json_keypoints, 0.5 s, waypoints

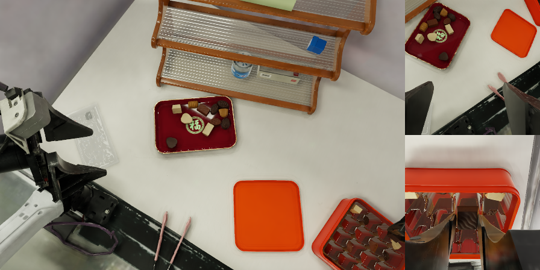R 345 -445 88, 15 -3 -99, -16 -99 0, 26. L 135 213 319, 70 -56 -44, -50 -83 24, 86. Camera 150 -2 761, 23 14 -96, 51 -86 0
{"right": {"points": [326.7, -441.8, 207.1, 348.5, -422.3, 88.5, 341.3, -467.3, 88.5]}, "left": {"points": [50.1, 279.6, 371.6, 107.9, 168.8, 331.5, 161.4, 256.8, 306.0]}}

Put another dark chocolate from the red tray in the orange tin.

{"right": {"points": [323.9, -440.7, 184.1, 345.1, -424.4, 65.5, 338.6, -463.0, 65.5]}}
